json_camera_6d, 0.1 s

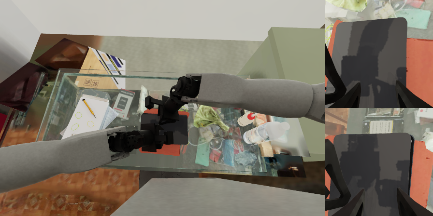R -7 46 685, -45 54 71, -6 -81 58, 41. L -2 113 661, 57 5 82, 5 99 -10, 44. Base. Head 0 69. Camera 702, 0 -36 -93
{"right": {"position": [-0.007, 0.046, 0.685], "rotation": [-0.893, -0.220, -0.392, -0.056, -0.811, 0.582], "gripper": 0.041}, "left": {"position": [-0.002, 0.113, 0.661], "rotation": [0.819, -0.096, -0.566, 0.051, 0.994, -0.096], "gripper": 0.044}, "base": [0.000, 0.000, 0.000], "head": [0.000, 1.209]}

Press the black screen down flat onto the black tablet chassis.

{"right": {"position": [-0.007, 0.052, 0.685], "rotation": [-0.892, -0.228, -0.390, -0.048, -0.810, 0.585], "gripper": 0.040}, "left": {"position": [-0.006, 0.108, 0.667], "rotation": [0.823, -0.098, -0.560, 0.052, 0.994, -0.097], "gripper": 0.044}, "base": [0.000, 0.000, 0.000], "head": [0.000, 1.210]}
